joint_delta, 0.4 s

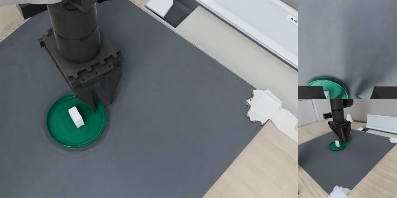R joints 9 107 69 -52 0 -66, 307 8 15, -2 0 -100, 97 -25 -2, 25. Camera 116 -268 661, 33 31 -89, 68 -73 0

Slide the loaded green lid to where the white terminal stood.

R499499498501500499475
